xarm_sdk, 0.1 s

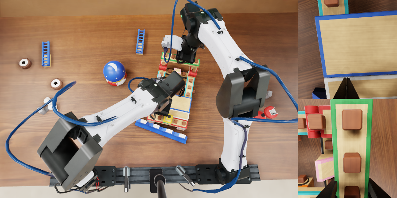R 450 -113 98, 4 15 -99, 97 -24 1, 31. L 255 -6 78, 17 -5 -98, -31 -95 0, 0. Camera 61 29 780, 30 -1 -95, -2 -100 0
right.set_servo_cartesian([449.7, -113.5, 97.6, 179.7, -8.9, 76.0])
right.set_gripper_position(288)
left.set_servo_cartesian([254.9, -5.8, 77.7, -179.8, -10.1, -18.2])
left.set_gripper_position(0)

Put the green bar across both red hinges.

right.set_servo_cartesian([449.0, -115.7, 88.7, 178.6, -9.3, 75.7])
right.set_gripper_position(0)
left.set_servo_cartesian([252.4, -1.8, 68.7, -179.6, -8.9, -18.2])
